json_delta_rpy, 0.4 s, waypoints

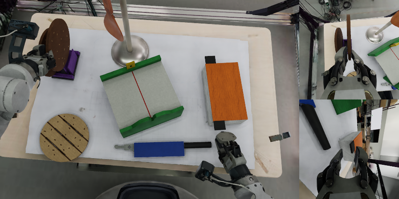R 352 -181 71, 88 36 -31, 38 -13 92, 34. L 540 370 208, 77 -5 -64, -6 -100 0, 10. Camera 192 37 906, 31 2 -95, 8 -100 0

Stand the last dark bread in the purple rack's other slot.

{"right": {"position": {"x": -0.1, "y": 0.1, "z": 0.2}, "grip": 0.28}, "left": {"position": {"x": 0.1, "y": -1.1, "z": -5.1}, "rotation": {"roll": 0.0, "pitch": 0.1, "yaw": 0.0}, "grip": 0.02}}
